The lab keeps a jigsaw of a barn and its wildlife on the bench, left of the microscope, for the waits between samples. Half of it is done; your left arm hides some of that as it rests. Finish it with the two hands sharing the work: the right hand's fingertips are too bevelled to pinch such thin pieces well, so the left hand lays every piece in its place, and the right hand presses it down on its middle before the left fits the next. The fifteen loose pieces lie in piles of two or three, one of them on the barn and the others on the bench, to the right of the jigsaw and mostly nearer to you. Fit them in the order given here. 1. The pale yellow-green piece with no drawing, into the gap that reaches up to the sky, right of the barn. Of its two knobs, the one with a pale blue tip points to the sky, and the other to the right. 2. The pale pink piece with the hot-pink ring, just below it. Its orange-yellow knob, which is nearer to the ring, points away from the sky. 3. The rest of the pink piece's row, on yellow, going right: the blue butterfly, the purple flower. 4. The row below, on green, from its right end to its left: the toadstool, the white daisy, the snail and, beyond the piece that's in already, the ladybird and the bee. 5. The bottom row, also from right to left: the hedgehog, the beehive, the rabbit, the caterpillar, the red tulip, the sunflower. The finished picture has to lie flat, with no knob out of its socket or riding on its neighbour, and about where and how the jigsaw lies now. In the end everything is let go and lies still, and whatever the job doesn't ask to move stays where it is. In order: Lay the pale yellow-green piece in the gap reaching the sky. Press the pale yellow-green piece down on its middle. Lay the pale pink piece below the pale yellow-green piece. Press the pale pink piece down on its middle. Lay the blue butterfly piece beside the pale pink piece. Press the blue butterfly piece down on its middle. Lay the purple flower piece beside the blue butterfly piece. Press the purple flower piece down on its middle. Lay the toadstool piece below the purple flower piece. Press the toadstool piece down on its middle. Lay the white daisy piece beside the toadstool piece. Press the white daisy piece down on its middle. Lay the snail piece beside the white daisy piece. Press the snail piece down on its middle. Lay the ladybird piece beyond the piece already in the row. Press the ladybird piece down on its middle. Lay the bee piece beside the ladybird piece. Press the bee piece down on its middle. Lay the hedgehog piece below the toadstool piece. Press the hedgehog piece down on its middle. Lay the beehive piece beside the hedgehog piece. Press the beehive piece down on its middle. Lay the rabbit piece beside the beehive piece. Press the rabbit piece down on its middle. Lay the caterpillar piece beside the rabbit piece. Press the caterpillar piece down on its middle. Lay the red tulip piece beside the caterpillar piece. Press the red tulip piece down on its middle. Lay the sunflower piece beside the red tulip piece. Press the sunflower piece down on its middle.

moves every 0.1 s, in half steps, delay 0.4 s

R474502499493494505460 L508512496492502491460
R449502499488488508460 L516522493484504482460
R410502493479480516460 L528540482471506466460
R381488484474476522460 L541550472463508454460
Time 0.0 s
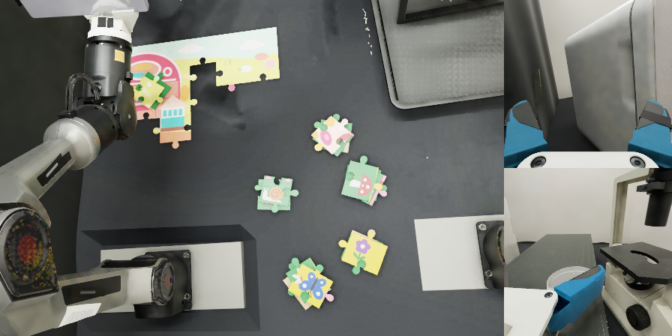C575 R559619383500497600600499500132 L430617375502490600599513500133

R360484464468472526460 L548564454453506440462
R353484445463470526460 L550574440447504435478
R358486423458470525460 L550580422444498433493
R364486407458470522462 L549582410442494436500
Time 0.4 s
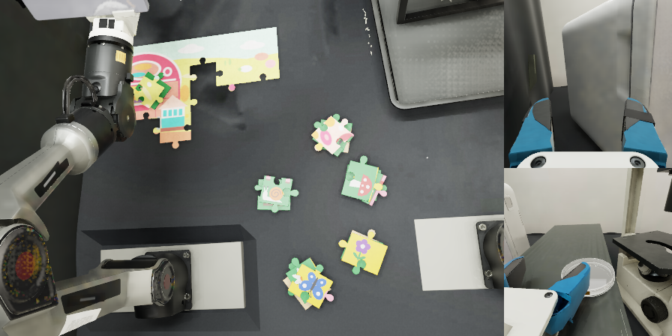C575 R550623382493507600600504507077 L432622374503500600600503497080

R375484391458470519478 L546582395440490437500
R385484378457472517500 L542580384439484439500
R401482366459472515500 L537574375439480442500
R412480356459474512500 L535572368441476446500
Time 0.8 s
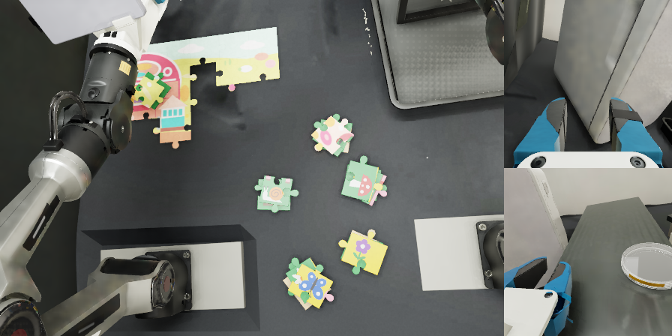C575 R526622373474526593596519521012 L439634363508527596595469501051

R429480347461474506500 L526566363442472451500
R444480342462474505500 L517562361444470458500
R464480337462474502500 L510558357446470465500
R473480332463474500500 L508554356447470466500
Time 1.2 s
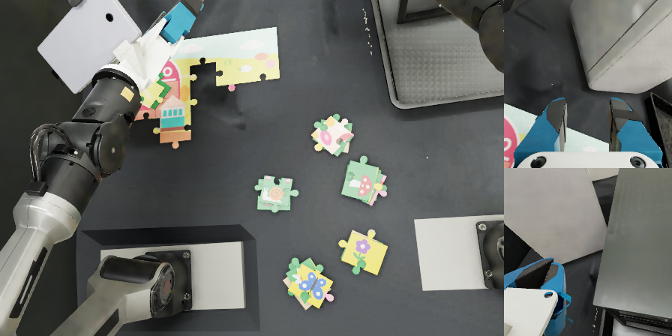C575 R507621353457545579589534529000 L446646345513553584579444523051

R490480328463476498500 L504548355449468471500
R503480325464476496500 L502548351448466472500
R517484345468480494500 L500542362454468477500
R526486363474482494500 L497534375459470481500
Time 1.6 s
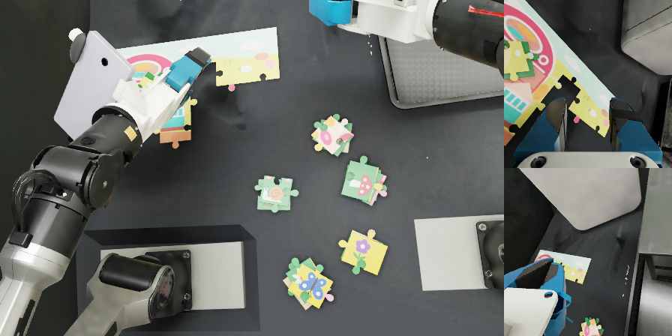C575 R498619328446559560584542534000 L448655322514573567560440553051

R526488397480486496500 L499524405469478487500
R523488423486490498500 L501518428476484491500
R513488456492494501500 L503510456485490493500
R506488477 L505504475491496495500
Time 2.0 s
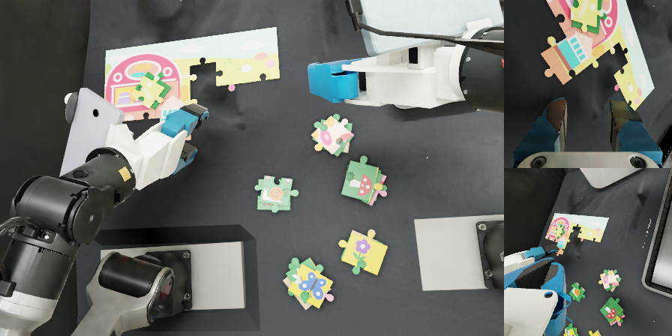C575 R498617302442571540581546537000 L447661301514586549541450576051

R500488487 L506502487
R499488492 L506500492
R501488493 L505500494
R501488493 L505500494
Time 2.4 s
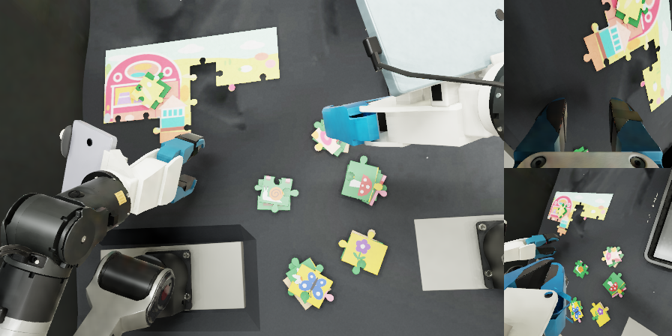C575 R501617291442575531580546537000 L446663291513590541532457584051

R499490494 L505500494
R500492497 L503498497
hold
hold
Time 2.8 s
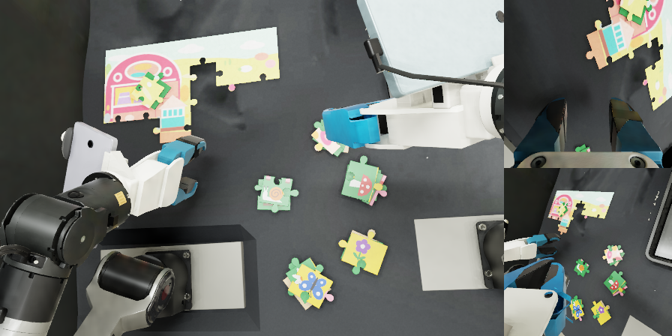C575 R501617290442575531580547537000 L447664290514590540531457585051

hold
hold
hold
hold
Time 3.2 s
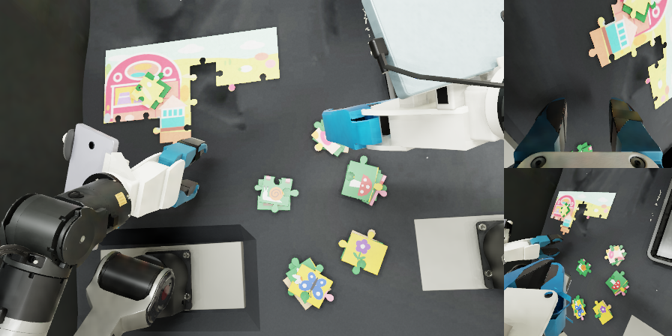C575 R501615289441575531579548538000 L447664289515591539531458585051

hold
R488514514509492492500 L492482516506500502500
R476528529516486484500 L485466534510502506500
R452554548529470475500 L461454569507506519500
R435576568541460466500 L438454597502510533500
R418594567549446460500 L415472614491514539500
R409604559554438457500 L404488618485516540500
R404610540554432457500 L397514612478518536500
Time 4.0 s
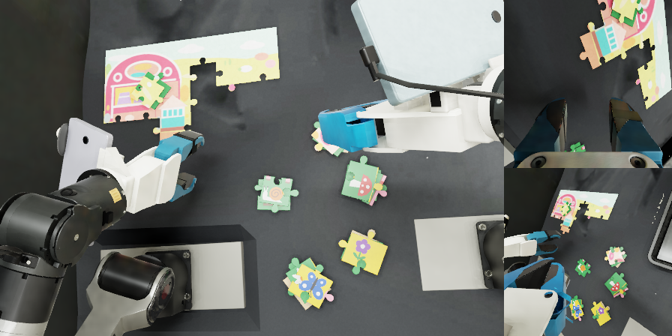C575 R499617290442575531579544543000 L446660293514590542532455584051

R403608523555428460500 L396532606473518535500
R404608503552424463500 L411546582473516527500
R405610489551422464500 L426550561473512519500
R408612470548418467500 L452546530477506509500
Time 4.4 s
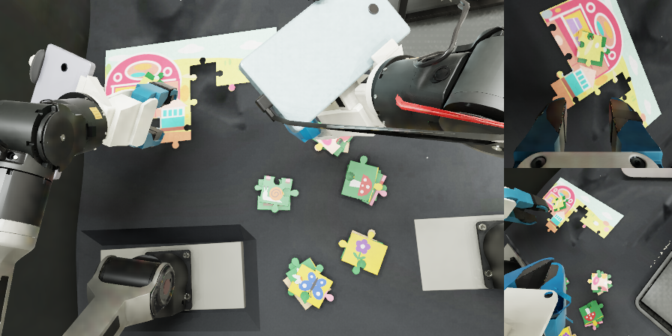C575 R486631300449579533568514572000 L434655311500593537544467583051

R411614454547416469500 L474544509479502503500
R424606447540422474500 L487536497482502500500
R437598442535428477500 L492530494483500499500
R456576453525444482500 L495524493487500500500
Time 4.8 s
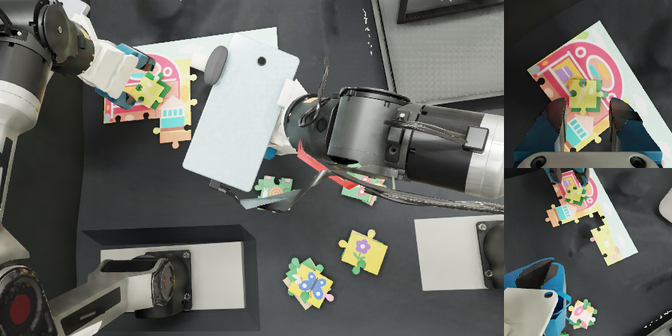C575 R470647300450580534533482592000 L421661325491597523554485583051

R472560461520456485500 L498520493490500499500
R488540477513472490500 L501514493493500499500
R498526490508484494500 L499512494494500498500
R503520497504490495500 L499508494
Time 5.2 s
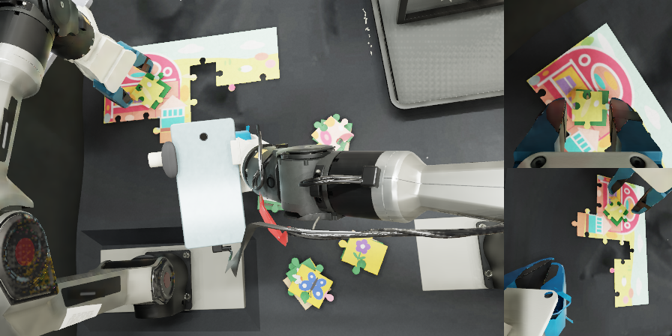C575 R457662292448580529492462592000 L418666326490598515554493584051

R505518497504492495500 L499508494
R505518497504494495500 L501506493
R508520496502496494500 L501506493
R506516499501496496500 L499506494
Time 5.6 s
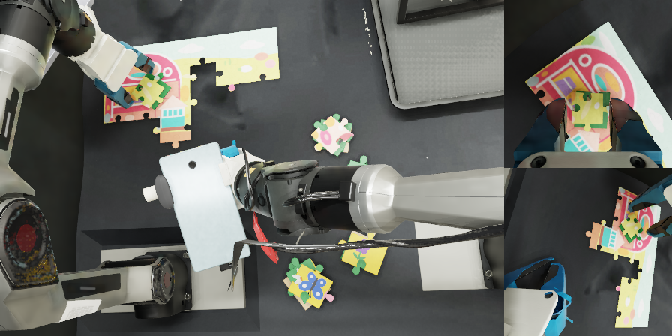C575 R454666288447580527479457588000 L418668326491599513554494584051

R504510498 L499504494
R501504498 L501502496
hold
hold
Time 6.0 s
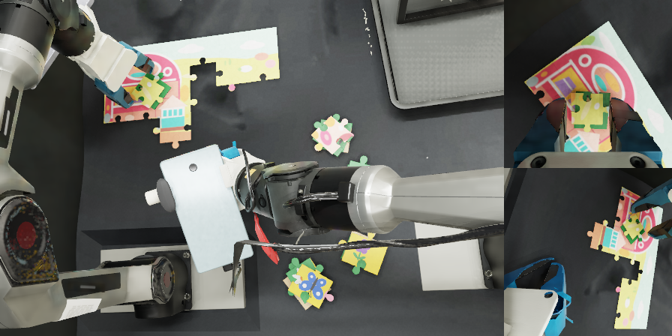C575 R455667288448581526477457587000 L418668326491599513554494584051

hold
hold
L496502502499500502500
L492502506
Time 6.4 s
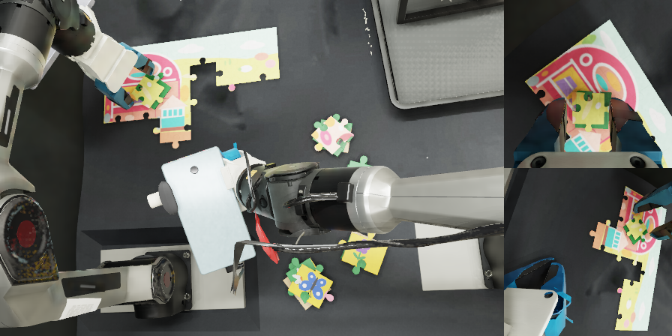C575 R455668288448581526475457587000 L418668326491599512554495584051

L491512508493500499500
L491518511490500497500
L494518508490500497500
L498514506493500496500
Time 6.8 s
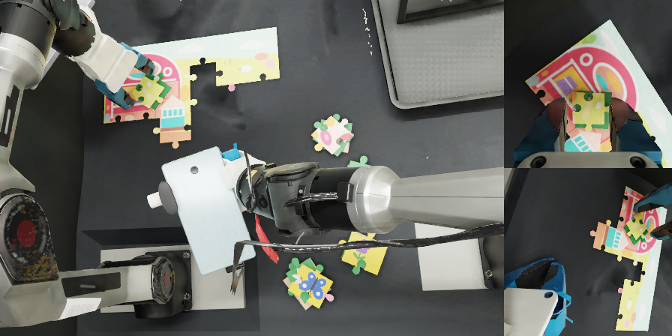C575 R455668288448581526475457587000 L418669326491599511554495584051

L499508504
L499504504498500499500
L499502504
L499502504
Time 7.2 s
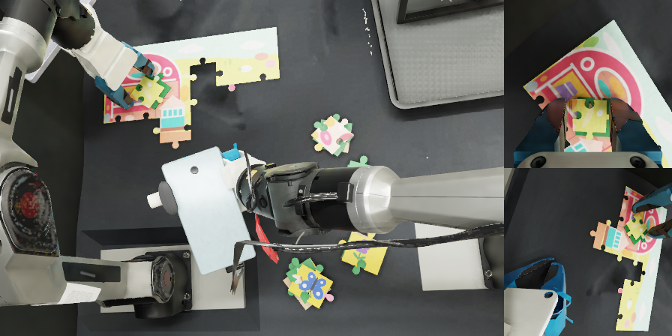C575 R455668288448581526475457587000 L417672326492600506554499584051

L499502504
L499502504498500499500
L499502504
L499502504
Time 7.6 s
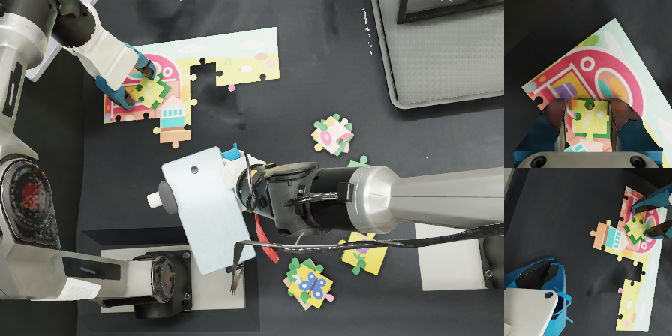C575 R455668288448581526475457587000 L417673326493600504554500584051

L499502502500500500485
L499502502500500500485
L500502500499500502492
hold
hold
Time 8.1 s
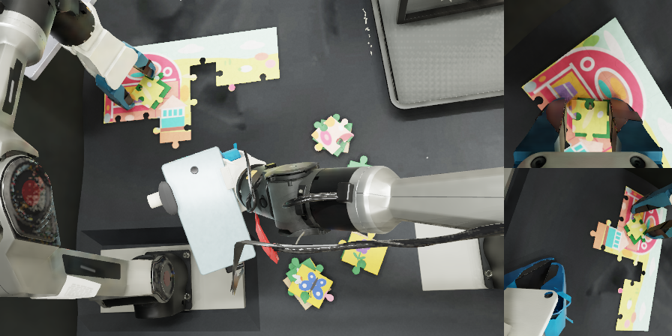C575 R455668288448581526475457587000 L417673327494600503554501584047

hold
L499498502502500501506
L499496502
L497484503506500499500
L496474505510500501500
L504458511514502502500
L513444513519504503500
L524446515517508501500
L535454514514512502500
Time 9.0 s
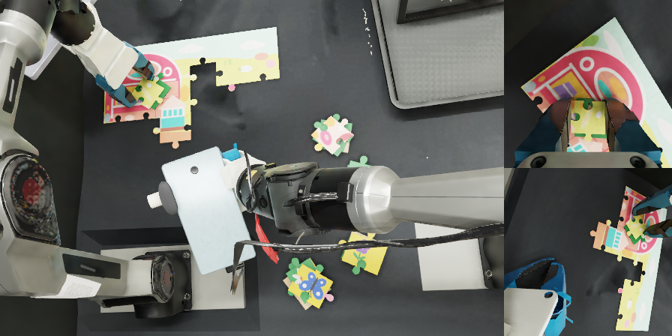C575 R455668288448581526475457587000 L417672327494600503554500584040

L538466511512514502500
L535474508510512501500
L523478506507508501500
L513484503504504501500
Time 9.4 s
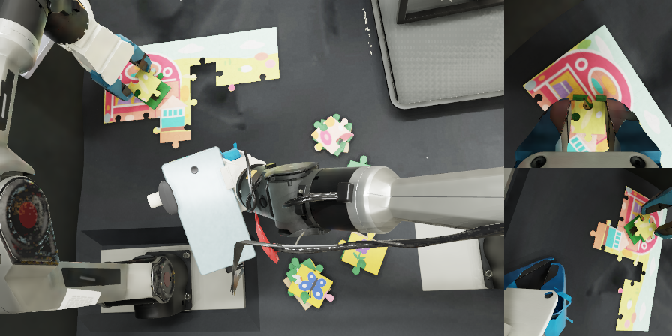C575 R455668288448581526475457587000 L418667328493599510555495583040

L509488502
L506488502
L503488503
L503488503
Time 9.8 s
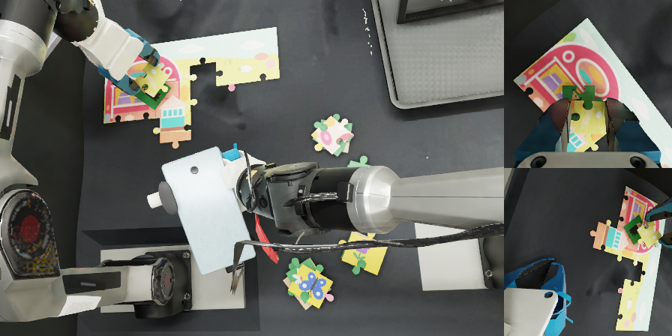C575 R455668288448581526475457587000 L423664329493599513559493580040

L503488503
L502490501
L502494501
hold
hold
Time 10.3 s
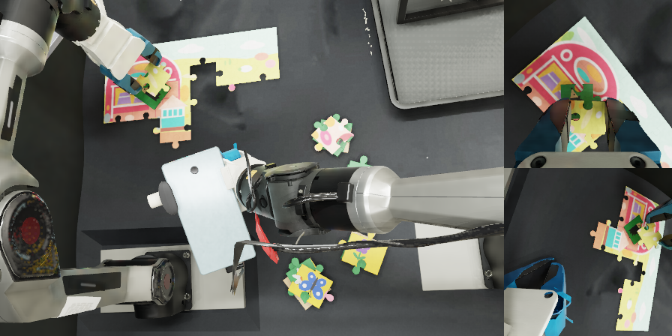C575 R455668288448581526475457587000 L423664329493599514560493580040

hold
hold
R510500513496508499500 L512492502505488497500
R519500527490518499500 L523484504509474495500
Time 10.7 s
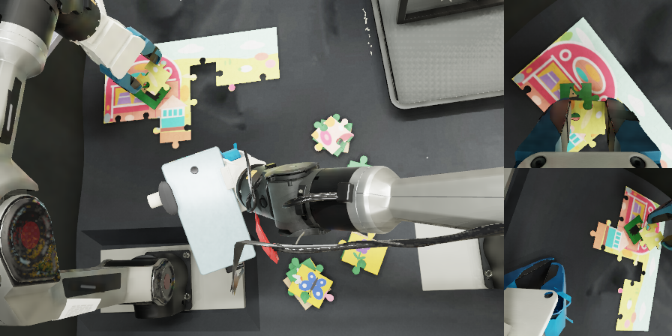C575 R455668288448581526475457587000 L424663330493599515560492580040

R537500544480532499500 L546486504515452489500
R549500554473540498500 L564496504516434484500
R553492555463546500500 L574508502514422480500
R550480549458548507500 L577514504512418479500
R536470535459544512500 L564520504508428481500
R524466525462538515500 L551526504503440484500
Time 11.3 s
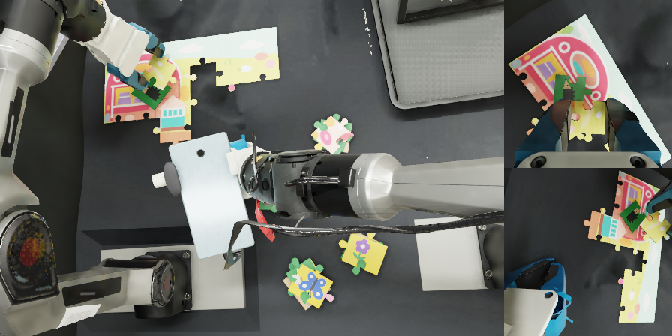C575 R458670292451583526485463592000 L428660330493598519546486588040

R511468515471526513500 L526534506495462491500
R505470509480518512500 L510542506488480495500
R500476500488508508500 L502540507487494500500
R497480497495504506500 L501532506488496498500
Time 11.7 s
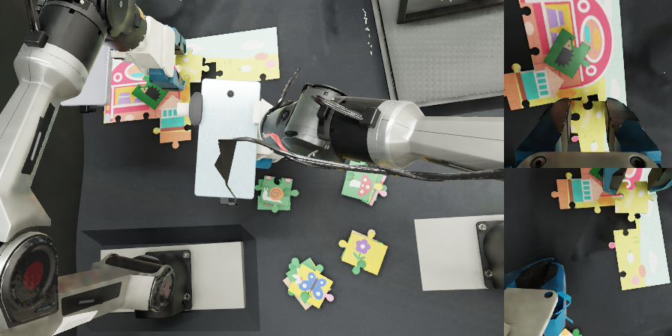C575 R467669301455587519512484598000 L440661330493597522504478598040

R497484495 L500524503490498497500
R497484497 L502520501491498498500
R497486497 L500518497493498496500
R498486496 L500516497494498498500
